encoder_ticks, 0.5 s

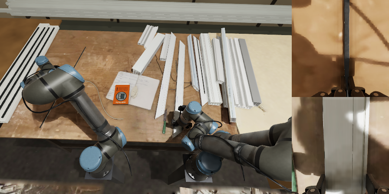R joints -44 -73 -156 -37 95 54, 254 -205 19, 1 9 -100, -14 -99 -9, 62. L joints -44 -131 -82 -58 92 54, 579 730 13, 0 0 -100, -14 -99 0, 6. Camera -153 30 1058, 54 0 -84, 2 -100 1
1547,1219,268,1630,3124,2663,62,1553,561,1117,1391,3091,2667,6

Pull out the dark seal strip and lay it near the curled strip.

1547,1228,271,1616,3124,2663,87,1553,565,1123,1382,3091,2667,61
